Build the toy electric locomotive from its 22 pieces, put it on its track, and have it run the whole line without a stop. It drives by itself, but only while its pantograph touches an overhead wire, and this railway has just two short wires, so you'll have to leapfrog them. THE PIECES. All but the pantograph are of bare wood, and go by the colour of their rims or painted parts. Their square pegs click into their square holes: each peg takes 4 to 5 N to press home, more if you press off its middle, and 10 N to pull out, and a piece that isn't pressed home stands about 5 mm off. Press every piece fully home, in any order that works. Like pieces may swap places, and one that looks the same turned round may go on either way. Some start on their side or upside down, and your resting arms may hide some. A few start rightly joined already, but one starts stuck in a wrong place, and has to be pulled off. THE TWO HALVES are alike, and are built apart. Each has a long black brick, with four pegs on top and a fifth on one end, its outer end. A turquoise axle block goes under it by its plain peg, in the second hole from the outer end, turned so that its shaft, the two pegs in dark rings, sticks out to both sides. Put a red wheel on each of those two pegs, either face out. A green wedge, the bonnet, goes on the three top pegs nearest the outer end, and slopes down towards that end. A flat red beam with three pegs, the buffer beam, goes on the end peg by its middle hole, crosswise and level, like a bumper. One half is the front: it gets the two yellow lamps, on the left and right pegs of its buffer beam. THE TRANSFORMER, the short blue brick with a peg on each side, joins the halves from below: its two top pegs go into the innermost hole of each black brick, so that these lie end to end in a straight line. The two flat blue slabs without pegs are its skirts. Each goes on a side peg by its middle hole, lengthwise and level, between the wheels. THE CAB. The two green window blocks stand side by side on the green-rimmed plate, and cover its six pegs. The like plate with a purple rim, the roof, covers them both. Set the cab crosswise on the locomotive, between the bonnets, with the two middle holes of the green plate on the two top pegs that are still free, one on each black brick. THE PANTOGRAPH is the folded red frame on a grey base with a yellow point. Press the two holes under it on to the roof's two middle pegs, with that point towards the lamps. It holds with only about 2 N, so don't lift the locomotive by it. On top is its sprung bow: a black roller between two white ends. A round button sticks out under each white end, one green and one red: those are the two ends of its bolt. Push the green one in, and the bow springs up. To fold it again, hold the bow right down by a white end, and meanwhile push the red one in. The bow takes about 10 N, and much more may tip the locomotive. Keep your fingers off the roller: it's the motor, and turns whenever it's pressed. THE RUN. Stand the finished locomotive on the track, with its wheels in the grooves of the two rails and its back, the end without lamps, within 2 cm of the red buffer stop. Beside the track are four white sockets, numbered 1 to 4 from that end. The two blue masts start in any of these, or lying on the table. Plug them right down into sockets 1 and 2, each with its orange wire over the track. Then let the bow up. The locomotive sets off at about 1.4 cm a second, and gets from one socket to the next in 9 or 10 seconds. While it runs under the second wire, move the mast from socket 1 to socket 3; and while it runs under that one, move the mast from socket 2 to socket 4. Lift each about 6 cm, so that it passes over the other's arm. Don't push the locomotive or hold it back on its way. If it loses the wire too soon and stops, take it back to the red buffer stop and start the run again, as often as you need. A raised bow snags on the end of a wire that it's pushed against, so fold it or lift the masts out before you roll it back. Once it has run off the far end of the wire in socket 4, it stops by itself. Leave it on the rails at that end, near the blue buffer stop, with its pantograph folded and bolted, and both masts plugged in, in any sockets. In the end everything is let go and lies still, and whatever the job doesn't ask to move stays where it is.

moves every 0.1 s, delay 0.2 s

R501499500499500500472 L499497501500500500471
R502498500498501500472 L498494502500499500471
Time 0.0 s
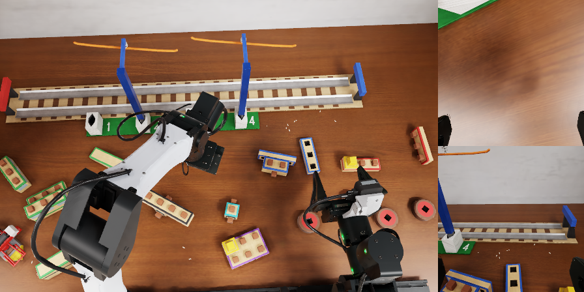C569 R563681310487508599599504513094 L484713330497598518594509468094

R505496499496502500487 L497488505501499499487
R507490499495503499500 L497482509502498499500
R510479498496505499500 L495472514504497498500
R511471498496505499500 L494464518505497497500
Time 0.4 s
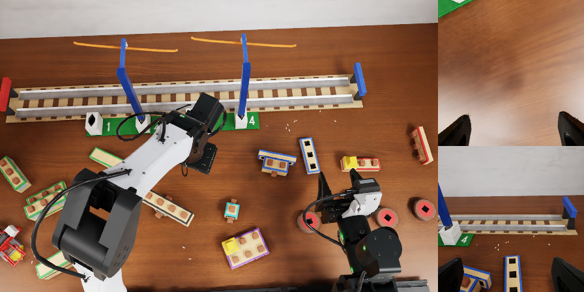C569 R563684310488515598599505512066 L483713328495599515594509468065

R514469499494507499500 L491455518506496497500
R517468499491508499500 L490447519507496496500
R515470500494507498500 L493450518508496496500
R516470500495507498500 L491449516509496495500
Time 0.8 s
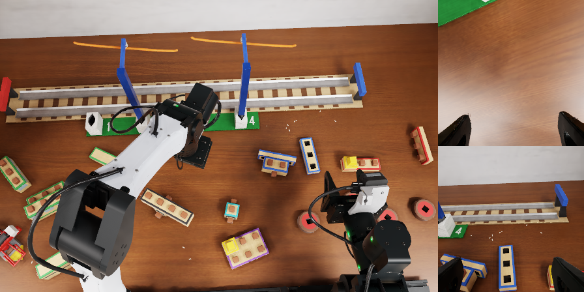C569 R566681309492527596600506507066 L480707330493599512595510471065

R516472499493507498500 L488448511508496496500
R518470500491508498500 L485444510507496496500
R513472501496506498500 L491454511508497496500
R514474502496506498500 L490455509509497496500
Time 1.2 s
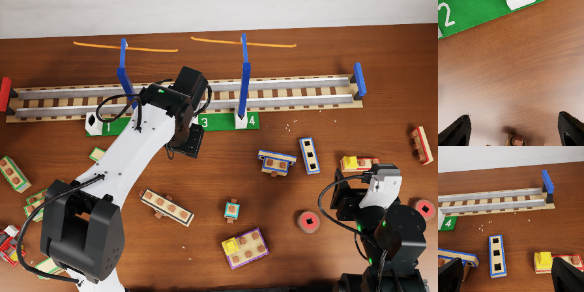C569 R570677308498541591600506499066 L476695331494599513597509476065

R516477500493507498500 L487454503507497497500
R519474501491508498500 L483448502507496497500
R519477502491508498500 L477447503509495496500
R520481502491508499500 L472452500510494496500
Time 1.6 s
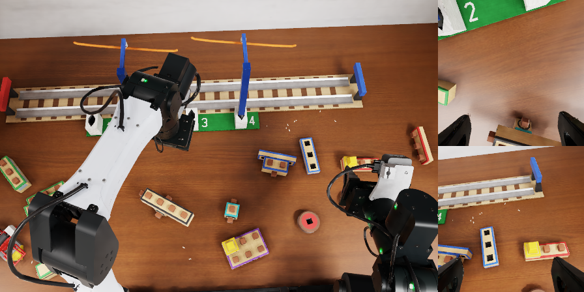C569 R574674308504552585599506492066 L471685331494599513598508480065

R519486502491508499500 L469457497509493496500
R519490501491507499500 L466464493509492497500
R519493501491507499500 L464469492509491497500
R519495501490507499500 L461474488508491497500
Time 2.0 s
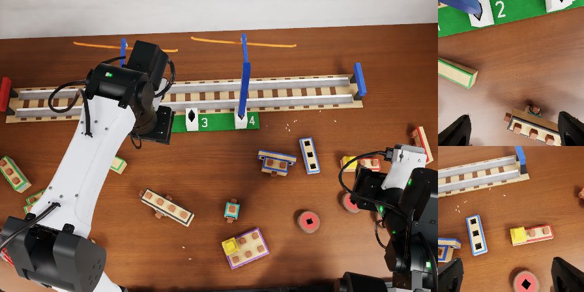C569 R579673307509566575598505483066 L462674330495598517599507488065

R514492502495505498500 L473484489505494498500
R514492501495505498500 L473491487504494498500
R516495499493506499500 L470495483504493498500
R519496499491507500500 L462494481506490498500
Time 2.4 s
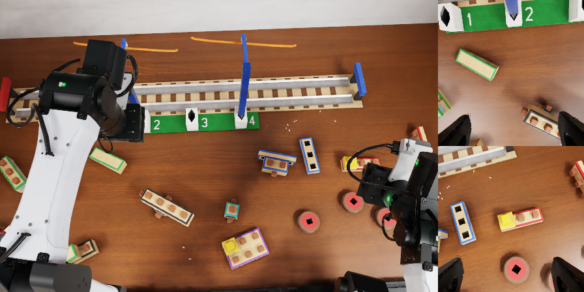C569 R583676306512576563597504476066 L451668327495597523600505499065

R515493502495505499500 L474491487506493499500
R514494501496504499500 L476492485506493499500
R514495499495504499500 L473496482506492499500
R515495499494505499500 L465497476506489499500
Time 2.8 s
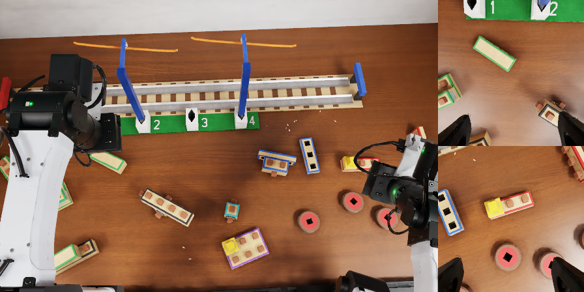C569 R587679305513584552595503470066 L440667322494597525599503510065

R512493502496503499500 L476495483506493500500
R511492502497503499500 L479498482506493500500
R512491501497503499500 L477503478506492500500
R512493500497504499500 L471505471506489500500
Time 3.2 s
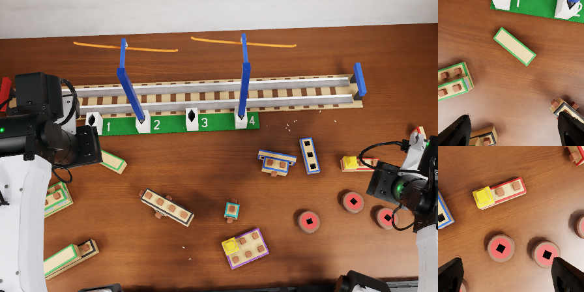C569 R589682303513589543594503466066 L431668315492596528598502522065

R511493501497503499500 L474507471507490501500
R510492502498502498500 L480510475506492501500
R509490503 L485512478504494500500
R508489503501502498500 L490508486503496500500
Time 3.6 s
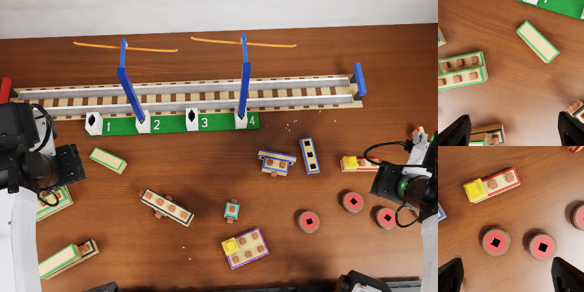C569 R591683302513592537593502463066 L422671306488594532594501535065

R507489503502501498500 L493507489504497500500
R507489503502501497500 L494506491504497501500
R506489503502501497500 L495506490503497501500
R506489504502500497500 L495504492503498501500
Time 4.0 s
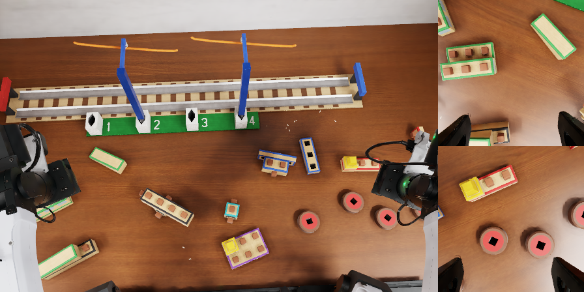C569 R592683302513593535592502461066 L419675301486593533591500541065

R505489504502500498500 L495504493503498501500
R505489504503500498500 L496501496503499501500
R505489504503500498500 L497501496503499501500
R505489504503500498500 L497501496503499501500
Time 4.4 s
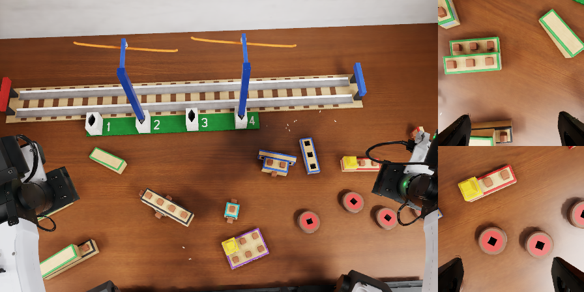C569 R592683302513593535592501461066 L417678298485593533590499544065

R504489504503500498500 L496503495503499501500
R504489504503500498500 L497502496503499501500
R504489504503500498500 L498500497
R504489504503500498500 L499498499
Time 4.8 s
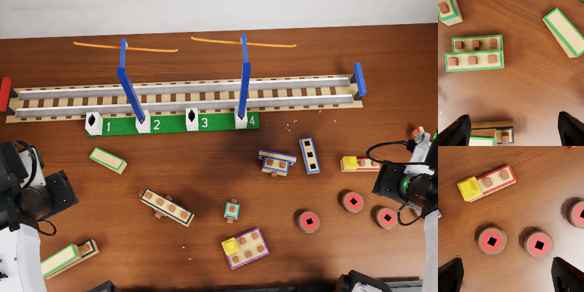C569 R592683302513593534592501461066 L416679297484593534589499545065

R504489504503500498500 L498497500
R504490503502500498500 L498498500
R503493502 L499498500
R502497500 L499498501
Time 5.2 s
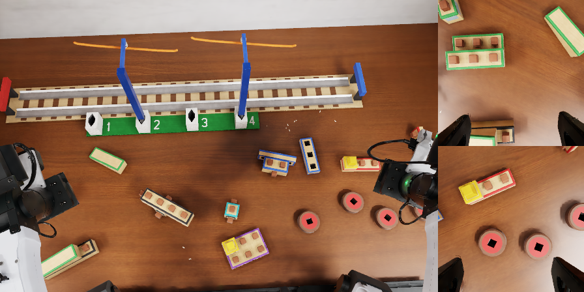C569 R593682303514592536592501461066 L416679296484593534589499546065

R502499499 L499498501
R501499499 L499497501
L499497501
L499498500
L499498500
L499497501
L499497501
L499497501
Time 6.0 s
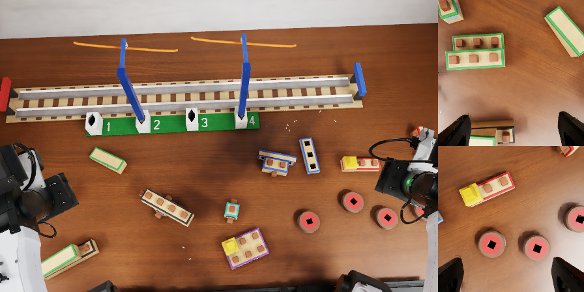C569 R593681303514592536592501461066 L416680296484593534589499546065

L499497501
L499497501
L499498500
hold
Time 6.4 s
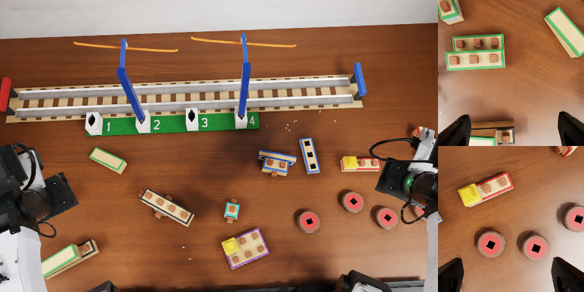C569 R593681303515592536592500461066 L416679296483592535589499546065

hold
hold
hold
L498499502499500500466
L496498503499499500466
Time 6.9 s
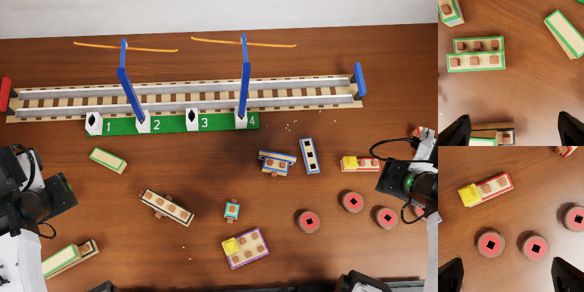C569 R593681303515592536592500461066 L416679296483592536589499545065

L491496507498498499484
L487494511497497499500
L481489517496497498500
L478487519496496498500
